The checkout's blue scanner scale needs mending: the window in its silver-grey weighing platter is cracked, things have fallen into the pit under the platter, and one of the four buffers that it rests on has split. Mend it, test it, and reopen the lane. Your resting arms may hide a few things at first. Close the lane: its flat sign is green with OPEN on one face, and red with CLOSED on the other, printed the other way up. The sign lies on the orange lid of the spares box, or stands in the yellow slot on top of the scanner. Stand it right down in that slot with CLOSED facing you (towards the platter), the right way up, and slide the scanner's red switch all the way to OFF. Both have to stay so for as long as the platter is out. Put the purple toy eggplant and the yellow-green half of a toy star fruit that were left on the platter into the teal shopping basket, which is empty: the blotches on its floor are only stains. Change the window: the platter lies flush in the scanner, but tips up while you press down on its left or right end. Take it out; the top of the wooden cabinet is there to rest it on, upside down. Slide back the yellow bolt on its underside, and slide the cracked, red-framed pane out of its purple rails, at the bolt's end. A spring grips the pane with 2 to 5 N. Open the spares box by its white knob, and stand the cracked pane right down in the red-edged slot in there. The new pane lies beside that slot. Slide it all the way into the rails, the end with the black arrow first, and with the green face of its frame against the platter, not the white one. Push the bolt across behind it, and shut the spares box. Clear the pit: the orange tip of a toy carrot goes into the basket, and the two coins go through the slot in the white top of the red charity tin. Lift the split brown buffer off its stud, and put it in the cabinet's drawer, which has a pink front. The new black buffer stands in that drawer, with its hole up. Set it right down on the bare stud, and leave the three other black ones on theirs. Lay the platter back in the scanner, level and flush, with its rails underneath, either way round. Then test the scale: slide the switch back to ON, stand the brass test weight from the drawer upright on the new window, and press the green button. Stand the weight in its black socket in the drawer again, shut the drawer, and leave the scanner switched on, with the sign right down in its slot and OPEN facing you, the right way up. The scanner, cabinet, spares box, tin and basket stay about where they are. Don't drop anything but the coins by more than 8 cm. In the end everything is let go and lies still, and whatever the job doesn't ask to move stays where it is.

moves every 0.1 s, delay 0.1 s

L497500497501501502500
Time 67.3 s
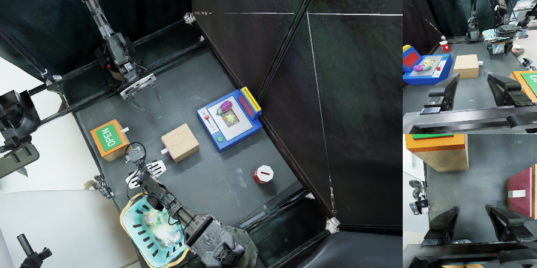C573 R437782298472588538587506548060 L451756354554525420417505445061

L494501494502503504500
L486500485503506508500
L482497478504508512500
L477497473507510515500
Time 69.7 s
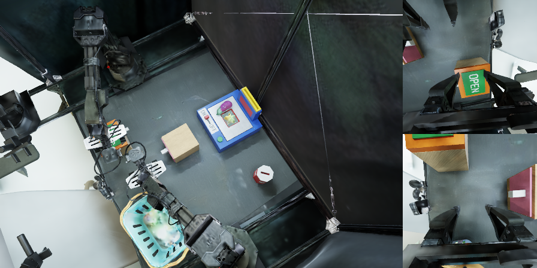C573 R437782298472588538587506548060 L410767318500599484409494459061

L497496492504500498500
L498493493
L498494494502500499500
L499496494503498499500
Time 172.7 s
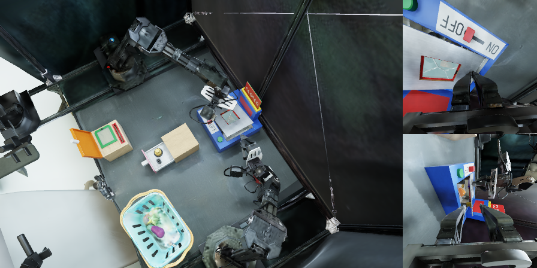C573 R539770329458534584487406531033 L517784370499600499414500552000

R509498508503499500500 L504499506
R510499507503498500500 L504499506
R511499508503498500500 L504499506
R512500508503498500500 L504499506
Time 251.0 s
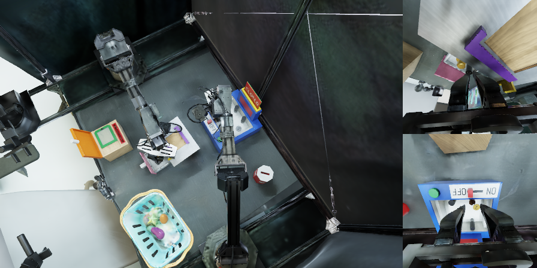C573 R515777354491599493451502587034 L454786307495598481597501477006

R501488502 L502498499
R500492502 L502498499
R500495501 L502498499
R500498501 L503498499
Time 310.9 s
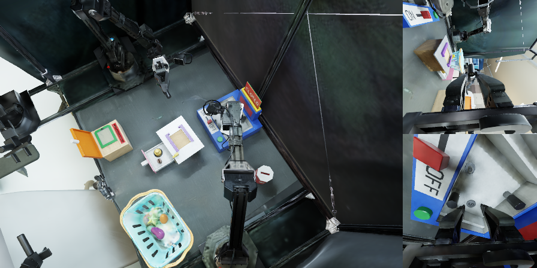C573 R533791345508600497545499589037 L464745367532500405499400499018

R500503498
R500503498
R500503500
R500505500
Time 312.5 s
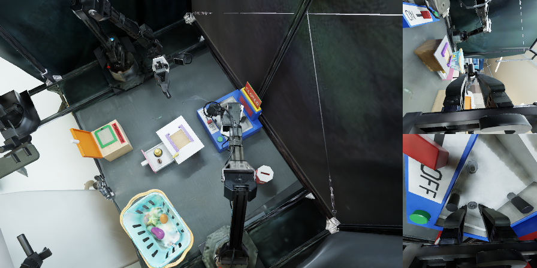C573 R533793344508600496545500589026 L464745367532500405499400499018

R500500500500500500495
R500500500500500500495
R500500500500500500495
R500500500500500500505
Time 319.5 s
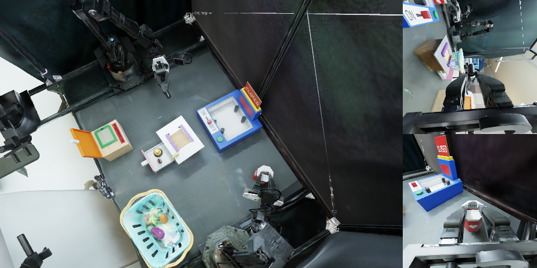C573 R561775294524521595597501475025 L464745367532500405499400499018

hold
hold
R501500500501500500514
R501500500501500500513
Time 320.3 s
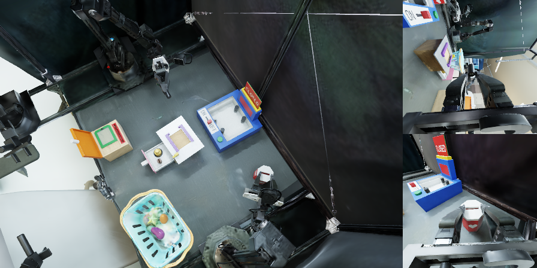C573 R562775294525521594596501474037 L464745367532500405499400499018

hold
hold
hold
hold
R499494500 L503501493
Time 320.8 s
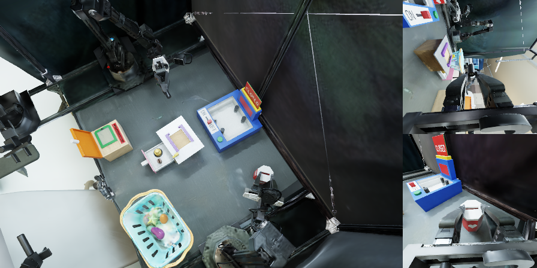C573 R562775294526521594596501474037 L464745367532500405499400499018

R500489500 L508502487
R496486501500497502500 L514503476
R493485502498495504500 L519503468
R494485502498495504500 L519503467
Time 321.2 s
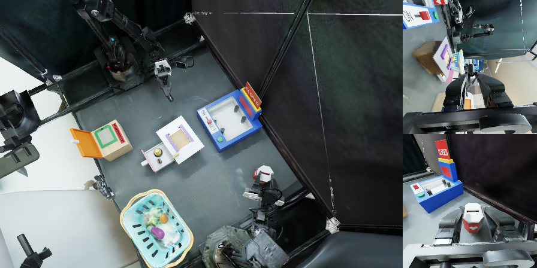C573 R560771295523522595597502476037 L468746362533500405500400500018

R494489503496494504500 L520503466
R492492505495492504500 L522503465
R491493507494490504500 L523503463
R490494508493490502500 L523502462
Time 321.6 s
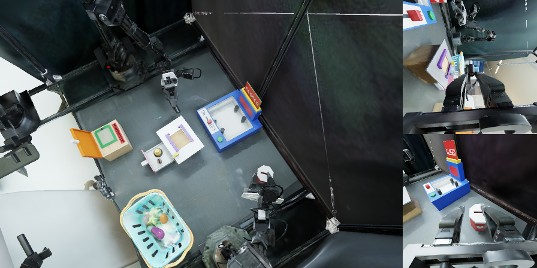C573 R555768295510530595599509486037 L475748349533500405500400500018

R489495508491489500500 L523502462
R489494508491490498500 L520501465
R485494509489488495500 L516500472
R482493510487487493500 L513498477
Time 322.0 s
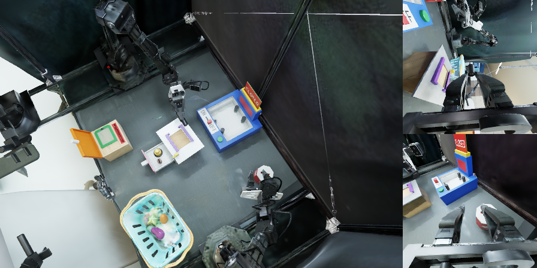C573 R550767296499541591600509497037 L482750337533501405501400500018

R480493511486487490500 L508498485
R480491512487487487500 L504496491
R479490513489489483500 L501495496
R479490513490490481500 L500495497
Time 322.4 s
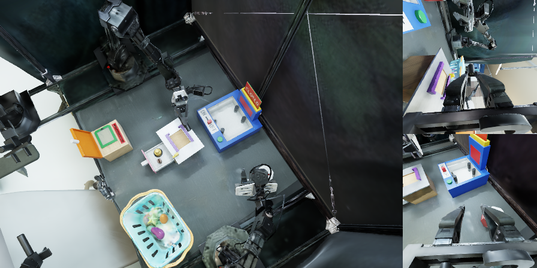C573 R541766298492557582599498511037 L484750334533501406501400500018

R473488516496493480500 L500495497
R470485519501496480500 L500495497
R479487516503499487500 L499496497
R478486517506501490500 L499497498
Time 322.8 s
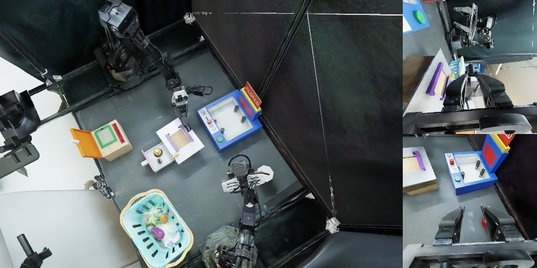C573 R530765302498562578596479520037 L484750334533500405500400500018

R477484519509503491500 L499497499
R474485518509502493500
R471485519513500492500
R471485521516499490500 L500498501
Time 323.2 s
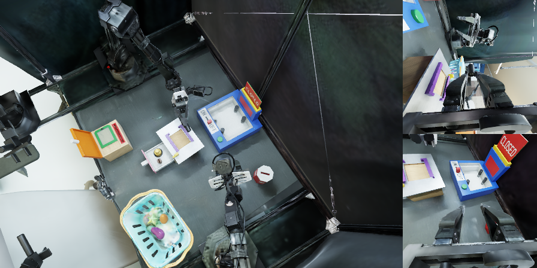C573 R521762306505555583595471513037 L484750334532500405500400500018

R476489516513497491500
R477491514513495494500
R479492515516495495500
R474491516519492498500
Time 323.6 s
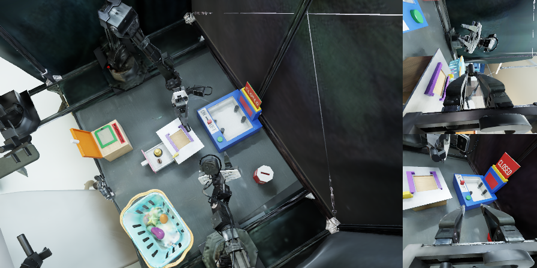C573 R513758311505540592592462512037 L484749334532500405499400500018

R471490515520489501500
R473490515518487505500
R474491514516487508500
R477492513513487510500
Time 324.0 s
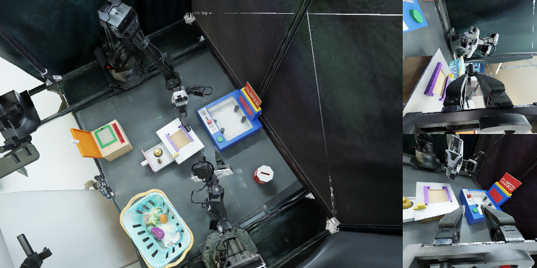C573 R502756315489520597592465517037 L484749334532500405499400500018

R480493512512487512500
R482492512510486514500
R483492513508486515500
R489492511506491510500
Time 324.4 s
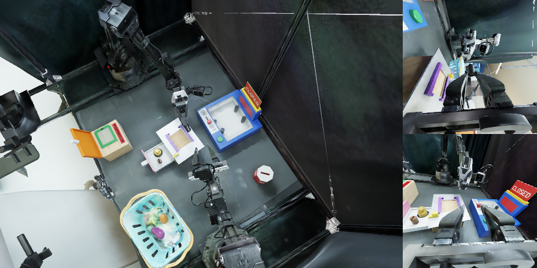C573 R495755317471507596593479530037 L484749334532500405499400500018

R490492511505491510500
R490491511505491511500
R493492512505492511500
R494492511504492510500
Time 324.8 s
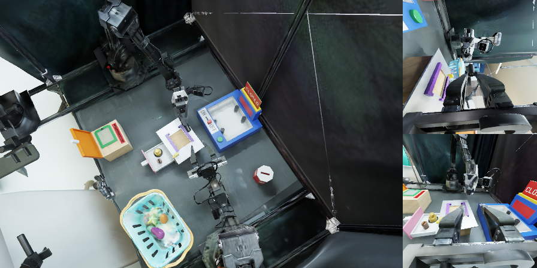C573 R492754319461500592591489539037 L484749334532500405499400500018

R495492511503493509500
R495492510503493509500
R496493509503494508500
R497493509503495507500
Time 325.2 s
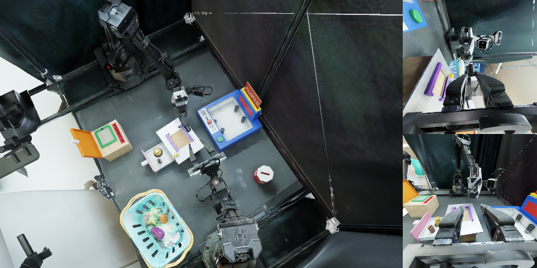C573 R489753321453495588588498547037 L484749334532500405499400500018

R498494509503495506500
R500494507503497505500
R502494506503499503500
R502495505
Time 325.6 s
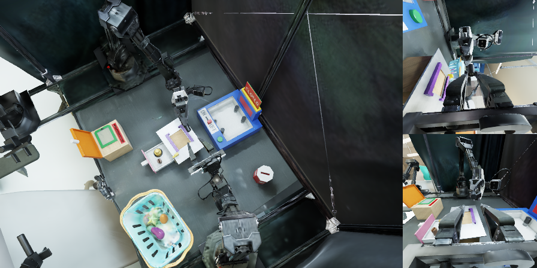C573 R488753322449492586586501551037 L484749334532500405499400500018

R502495505
R502495505
R503495505
R502496504
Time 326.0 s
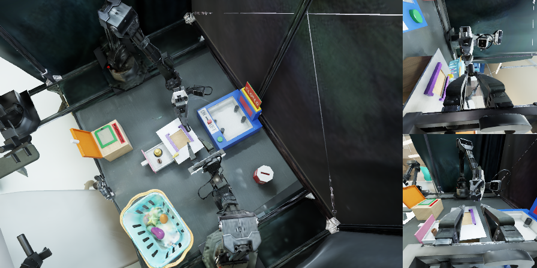C573 R488752322449491586586501551037 L484749334532500405499400500018

R502497502
hold
hold
hold
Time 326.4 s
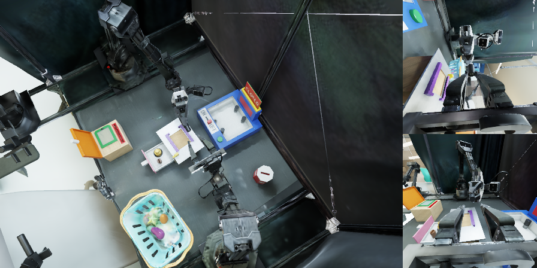C573 R489751323450490586586501551037 L484749334532500405499400500018

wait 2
R497500503
R496500506
R492499510500500499500
R490499512
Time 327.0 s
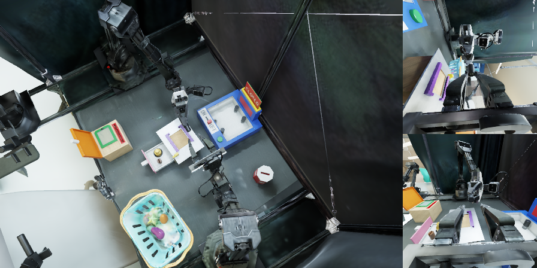C573 R489751325450489586587501550037 L484749334532500405499400500018

R488499511500500498500
R489499509
R492499508
R492499507
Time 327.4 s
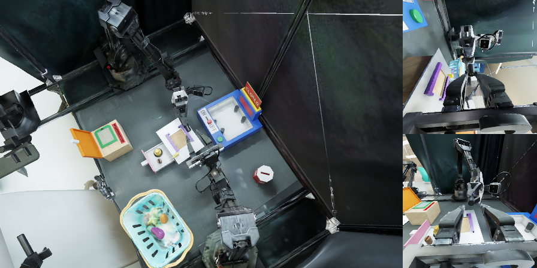C573 R487751328451490586587500550037 L484749334532500405499400500018

R492499506
R492499505
R492499505
R494499503
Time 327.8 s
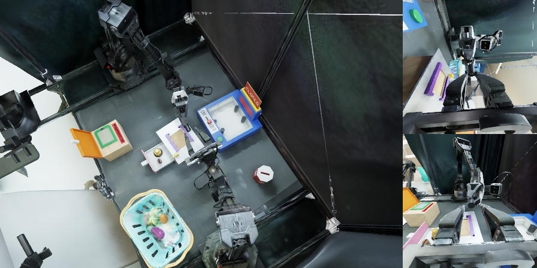C573 R485751331451490586587500549037 L484749334532500405499400500018

R495499501
R496500500
R496499499
R496499499500499499494
R496499499501499499494
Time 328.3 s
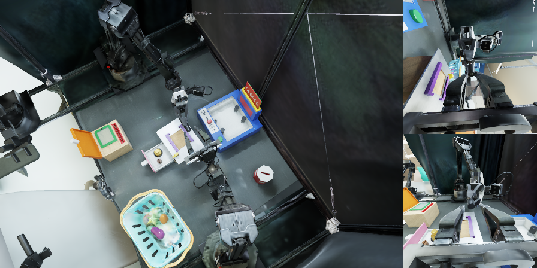C573 R485751332451490587587500549036 L484749334532500405499400500018

R496499499501499499488
R497498499501499500488
R499499500500500500488
R499499500500500500488
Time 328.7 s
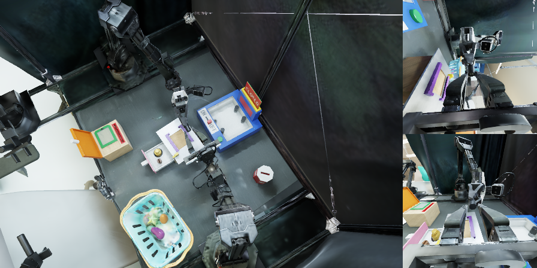C573 R484751331450490586587499550022 L484749334532500405499400500018

R500499500500500500489
R500500499500500500490
R500499500500500500494
R500499500500500500494
